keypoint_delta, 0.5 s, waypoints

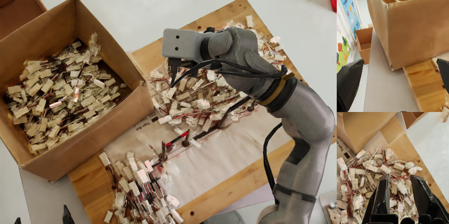R 29 701 325, -46 85 27, 10 -25 96, 25. L -232 727 13, -24 32 92, 97 -1 26, 82. Camera 873, 0 96 29, 100 0 0

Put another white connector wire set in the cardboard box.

R582565516511506502519504510 L500500500
